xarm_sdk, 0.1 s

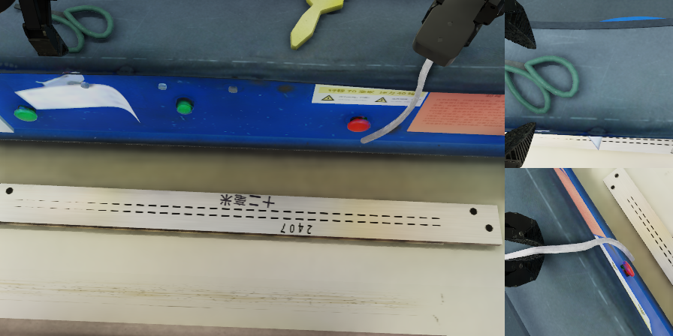R 618 -277 355, 21 -11 -97, 53 84 2, 11. L 616 268 344, 6 1 -100, -100 0 -6, 95. Camera 167 -14 950, 37 1 -93, 3 -100 0
right.set_servo_cartesian([617.7, -277.5, 355.2, 178.8, 13.6, 147.4])
right.set_gripper_position(95)
left.set_servo_cartesian([616.3, 267.7, 344.4, -176.6, 0.3, -89.9])
left.set_gripper_position(850)

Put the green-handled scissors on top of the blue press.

right.set_servo_cartesian([617.0, -277.5, 359.0, 178.7, 13.6, 147.4])
right.set_gripper_position(414)
left.set_servo_cartesian([615.3, 267.6, 347.9, -176.5, 0.3, -89.9])
